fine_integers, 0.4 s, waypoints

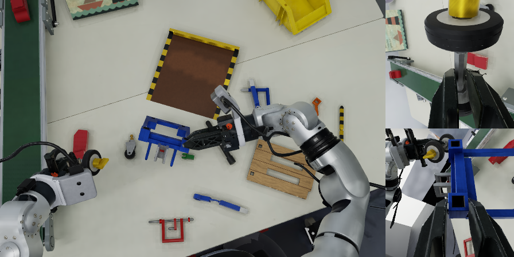R 314 -38 174, 14 98 -14, 55 -19 -81, 18. L 347 184 180, 59 -40 -70, -73 9 -68, 10. Camera 78 37 947, 32 -11 -94, -33 -94 0
31412,-3759,17366,-16920,-4071,-5520,1813,34722,18404,18048,-16452,21260,-10810,992

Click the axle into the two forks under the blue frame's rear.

33768,-7795,19497,-16562,-1662,-4884,0,34140,14396,17847,-14381,20350,-12024,0
